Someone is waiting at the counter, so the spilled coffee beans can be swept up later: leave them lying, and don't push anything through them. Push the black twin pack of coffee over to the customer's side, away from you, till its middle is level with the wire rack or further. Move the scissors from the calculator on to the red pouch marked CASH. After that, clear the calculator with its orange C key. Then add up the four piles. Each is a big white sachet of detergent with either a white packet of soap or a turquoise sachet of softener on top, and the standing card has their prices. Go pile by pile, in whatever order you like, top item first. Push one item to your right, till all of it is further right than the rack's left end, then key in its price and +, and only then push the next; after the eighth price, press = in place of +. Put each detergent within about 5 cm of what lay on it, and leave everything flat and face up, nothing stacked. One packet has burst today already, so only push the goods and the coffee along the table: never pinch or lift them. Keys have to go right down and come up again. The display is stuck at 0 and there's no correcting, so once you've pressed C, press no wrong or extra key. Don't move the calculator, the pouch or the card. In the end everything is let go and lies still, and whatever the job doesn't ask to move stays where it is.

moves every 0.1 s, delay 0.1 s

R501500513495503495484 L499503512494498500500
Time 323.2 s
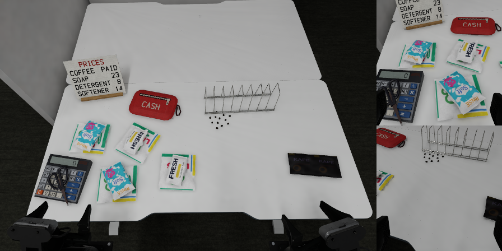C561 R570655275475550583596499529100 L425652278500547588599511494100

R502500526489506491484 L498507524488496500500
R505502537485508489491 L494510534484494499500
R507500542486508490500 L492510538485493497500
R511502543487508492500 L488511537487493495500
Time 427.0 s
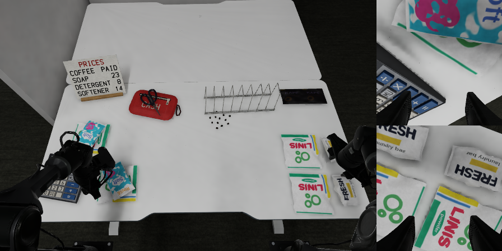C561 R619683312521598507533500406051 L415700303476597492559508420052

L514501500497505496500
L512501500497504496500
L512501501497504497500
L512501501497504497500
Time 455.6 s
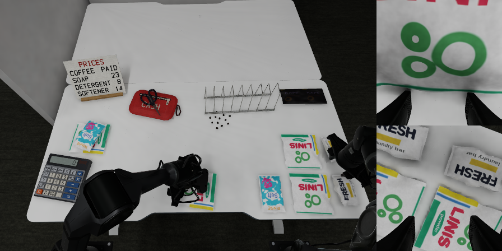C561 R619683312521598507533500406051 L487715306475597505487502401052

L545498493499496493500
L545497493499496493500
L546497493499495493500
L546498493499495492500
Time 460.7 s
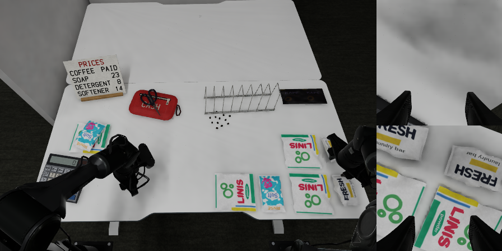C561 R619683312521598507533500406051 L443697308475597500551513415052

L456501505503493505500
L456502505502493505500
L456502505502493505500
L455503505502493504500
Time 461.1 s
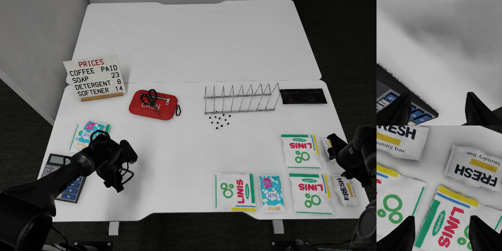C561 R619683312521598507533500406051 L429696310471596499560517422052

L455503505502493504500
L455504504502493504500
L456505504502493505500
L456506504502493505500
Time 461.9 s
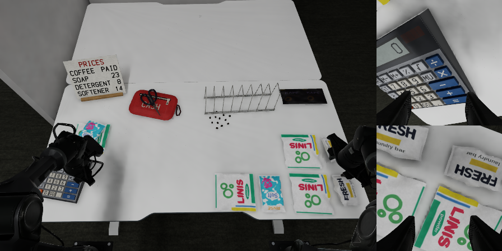C561 R619683312521598507533500406051 L401697312464593495574525437052

L455508507502493505500
L470507506501497503500
L473507506501497503500
L474507506501497503500
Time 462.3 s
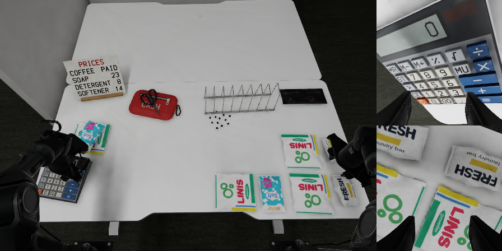C561 R619683312521598507533500406051 L389698313462592494578529444052

L473507505501496503500
L480506504500498502500
L484506504500498502500
L485506504
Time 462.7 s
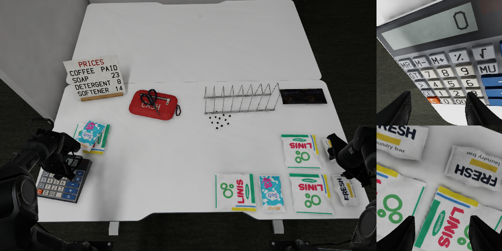C561 R619683312521598507533500406051 L382699314460591492580531448052

L485506504500499502500
L486506504500499502500
L488506504
L489505504501499501500
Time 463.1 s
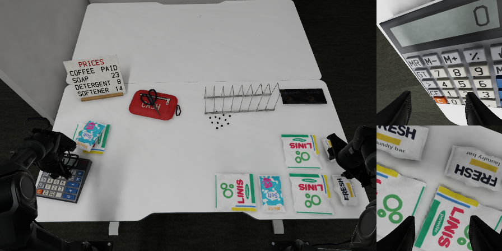C561 R619683312521598507533500406051 L378699315459591491581531450052

L489505504
L489505504501499501500
L492506504
L495506503
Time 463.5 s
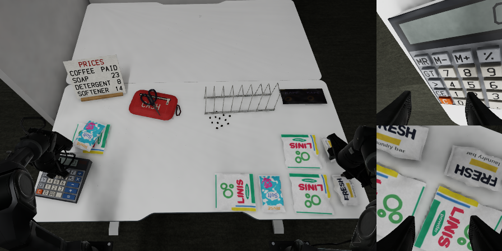C561 R619683312521598507533500406051 L375700315459591491582532453052

L497505503
L498505503
L498505503
L498505503
L498504503
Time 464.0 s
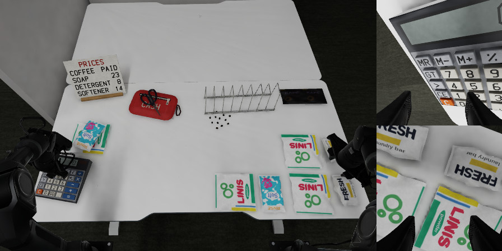C561 R619683312521598507533500406051 L374700315459591491582532453052

L499502502
hold
hold
hold
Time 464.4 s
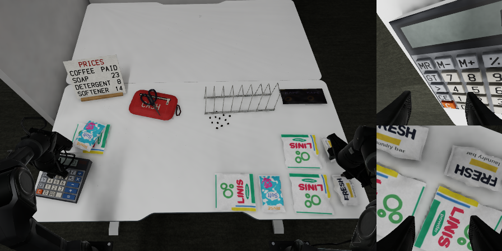C561 R619683312521598507533500406051 L374701316459591492581533452052

L499507500
L499515500
L499520500
L500522498
L502519496
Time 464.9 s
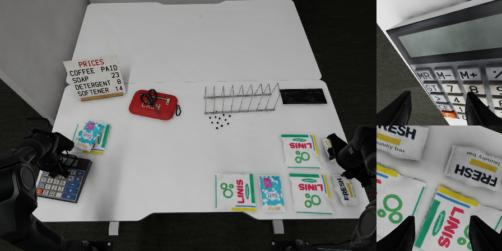C561 R619683312521598507533500406051 L373705317458590493581534452052

L503517495
L504511495
L504508495
L504495495
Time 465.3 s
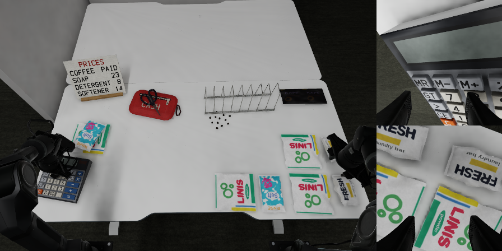C561 R619683312521598507533500406051 L373707317457590493581535453052

L503481495
L512483486
L521487479
L528496471
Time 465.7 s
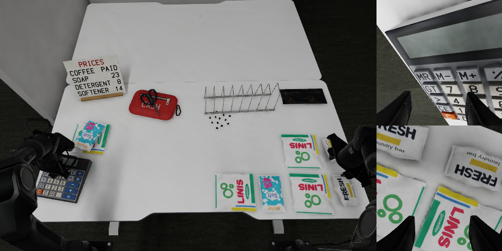C561 R619683312521598507533500406051 L374704316458590494581534452052

L532501468
L531501470
L530501473
L520504482
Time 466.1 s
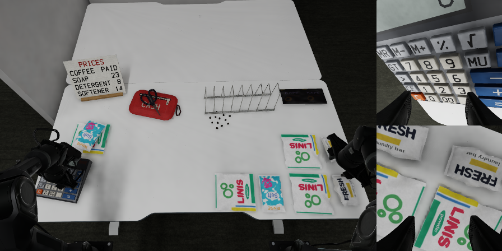C561 R619683312521598507533500406051 L383704306459591491582533452052

L511508491
L504512497
L503516498
L504518496
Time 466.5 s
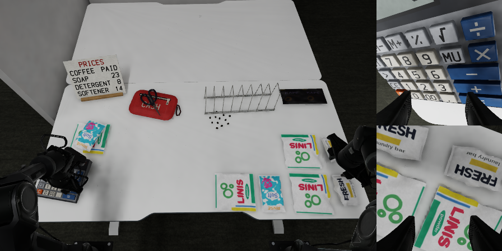C561 R619683312521598507533500406051 L386706304458590493582534453052

L505517496
L504511495
L504508494
L504494494
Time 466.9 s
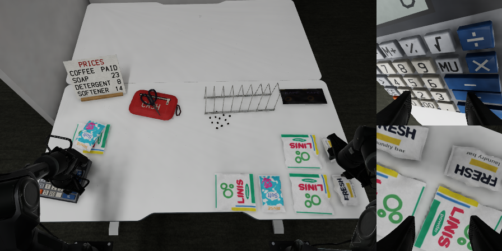C561 R619683312521598507533500406051 L386708305456590494581536453052

L503480493497500498500
L502476494
L502474495
L501482505497506499500
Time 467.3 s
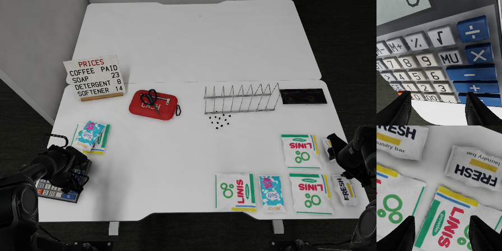C561 R619683312521598507533500406051 L387704305458590493580534451052

L500488516495513499500
L500491525494519499500
L500494528493521498500
L501496527492522498500
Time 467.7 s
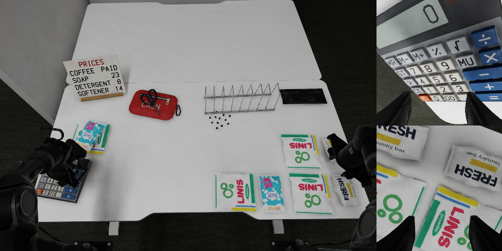C561 R619683312521598507533500406051 L386700312457590497573533440052

L502497527491522498500
L502497527491522498500
L502497527491522498500
L502497527491523498500
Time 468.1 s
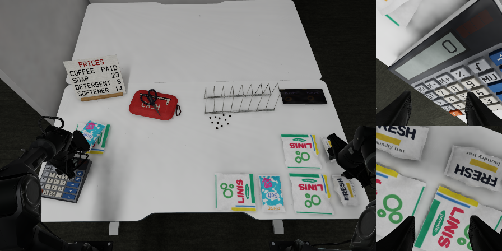C561 R619683312521598507533500406051 L386698323458591502555527421052

L502497527491523497500
L503498527491523497500
L503498527491522497500
L502499526491522498500
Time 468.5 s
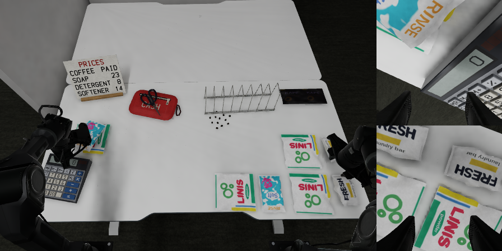C561 R619683312521598507533500406051 L385697334460591506533521408052

L503499526491522498500
L503500527492522498500
L503501527492523497500
L503502528491523497500
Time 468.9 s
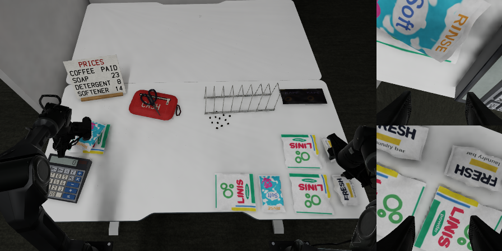C561 R619683312521598507533500406051 L385697344463592509510514402052

L503503527491523497500
L504503516493515498500
L504504513494514498500
L504505513494512497500
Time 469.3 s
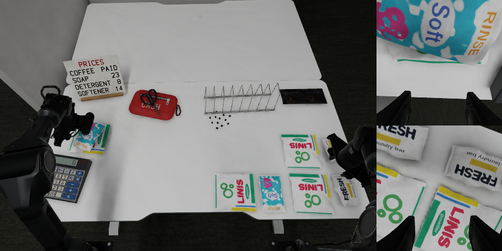C561 R619683312521598507533500406051 L385697354466593512487508401052

L504504514494513497500
L504503508495509498500
L503503505495508498500
L503504504496507498500
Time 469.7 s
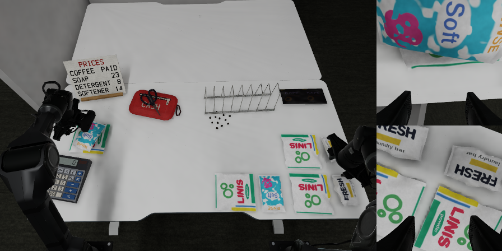C561 R619683312521598507533500406051 L385699359468594512475504403052

L504504504496507498500
L503504504496507498500
L503504504496506498500
L503504504496506498500
